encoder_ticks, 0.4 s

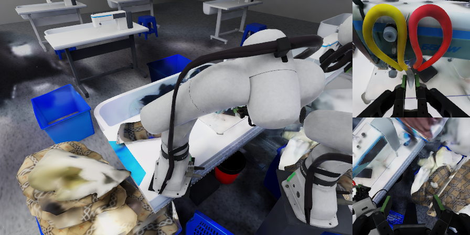R joints -4 -62 -7 -161 -2 126 -5, 348 -335 377, 45 0 -89, 0 -100 0, 86. L joints 50 -46 -115 -137 22 133 -132, 363 2 100, 62 62 -48, 74 -66 10, 17. Camera -525 168 739, 75 15 -64, 20 -98 0
2002,1343,1973,219,2024,3478,1986,86,2621,1527,743,487,2295,3556,546,17

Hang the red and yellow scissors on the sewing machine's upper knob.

2002,1343,1973,219,2024,3478,1986,86,2635,1510,731,492,2296,3567,544,0
